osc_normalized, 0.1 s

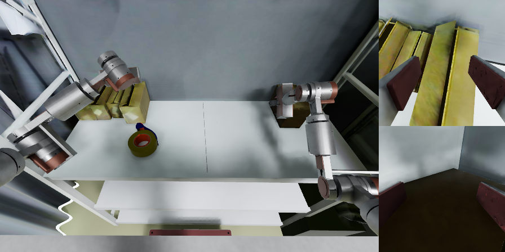R 732 -464 77, 63 -22 -75, 76 -1 65, 84. L 753 312 195, 65 18 -74, 24 -97 -2, 54. Base. Head 0 48. Camera 63 3 660, 67 0 -75, 0 -100 0

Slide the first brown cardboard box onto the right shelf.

[-0.001, -0.125, 0.001, 0.000, 0.000, 0.000, -1.00, 0.000, 0.000, 0.000, 0.000, 0.000, 0.000, -0.28, 0.000, 0.000, 0.000, 0.000, 0.000]
